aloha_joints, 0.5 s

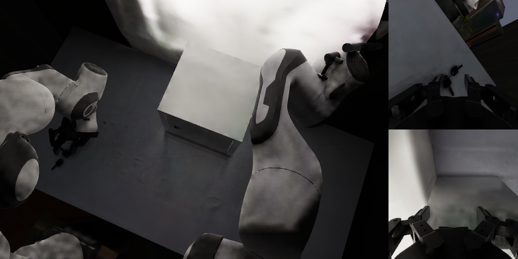R joints 19 34 -19 -89 38 115 27, 687 -133 199, -2 39 -92, -100 -4 1, 85. L joints 6 28 7 -130 18 111 89, 302 401 38, -74 18 -65, -42 62 66, 40. Camera 305 -75 1084, 22 10 -97, 41 -91 0
[0.101, 0.486, 0.130, -2.268, 0.319, 1.934, 1.551, 0.47, 0.325, 0.585, -0.339, -1.553, 0.657, 2.007, 0.468, 1.00]

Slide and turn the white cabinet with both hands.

[0.101, 0.471, 0.133, -2.279, 0.319, 1.937, 1.551, 0.47, 0.325, 0.585, -0.339, -1.553, 0.657, 2.007, 0.468, 1.00]
